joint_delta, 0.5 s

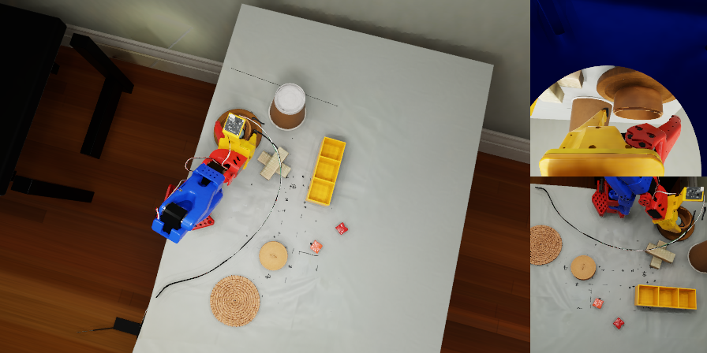R joints -75 -42 89 -5 99, 43 180 39, 19 72 -67, -98 19 -8, 75. Camera 136 -7 800, -4 13 -99, 97 26 0

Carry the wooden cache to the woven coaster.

R484537504461502477
